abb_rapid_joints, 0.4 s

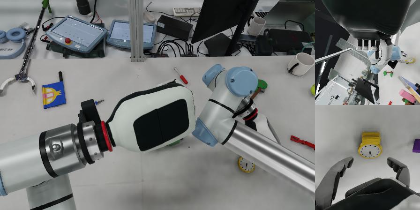R joints 47 -47 86 -165 -255 -210, 405 -411 59, -35 18 -92, -48 -88 0, 72, tips 32 90 211, 32 175 208, 11 102 144, -14 105 142, -31 108 141. L joints -22 -128 -110 -166 -90 -2, 455 -87 380, 76 -27 -59, -1 -91 41, 19, tips -28 103 208, -31 136 210, -15 98 148, 10 103 143, 26 109 141. Camera 189 -13 804, 52 -6 -85, -5 -100 4
T_ROB_R: MoveAbsJ [47.0,-47.3,86.5,-165.1,-255.0,-209.8], vmax, fine, tool0;
T_ROB_R: g_MoveTo 72.4;
T_ROB_R: Set_thumb [32.1,90.5,211.0];
T_ROB_R: Set_index [32.2,175.4,208.2];
T_ROB_R: Set_middle [11.0,102.3,144.2];
T_ROB_R: Set_ring [-14.0,104.6,142.1];
T_ROB_R: Set_little [-31.4,107.9,141.2];
T_ROB_L: MoveAbsJ [-22.2,-127.9,-110.3,-166.1,-90.4,-1.8], vmax, fine, tool0;
T_ROB_L: g_MoveTo 18.6;
T_ROB_L: Set_thumb [-27.9,103.1,208.2];
T_ROB_L: Set_index [-30.9,136.1,210.1];
T_ROB_L: Set_middle [-14.5,97.9,147.9];
T_ROB_L: Set_ring [9.8,103.3,143.4];
T_ROB_L: Set_little [26.4,108.6,140.6];

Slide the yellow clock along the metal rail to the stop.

T_ROB_R: MoveAbsJ [45.1,-48.4,84.7,-162.1,-253.4,-208.5], vmax, fine, tool0;
T_ROB_R: g_MoveTo 78.8;
T_ROB_R: Set_thumb [31.8,91.3,210.8];
T_ROB_R: Set_index [32.2,175.3,208.3];
T_ROB_L: g_MoveTo 25.9;
T_ROB_L: Set_thumb [-27.7,103.6,207.9];
T_ROB_L: Set_index [-30.8,135.5,209.9];
T_ROB_L: Set_ring [9.7,103.3,143.1];
T_ROB_L: Set_little [26.4,108.6,140.5];
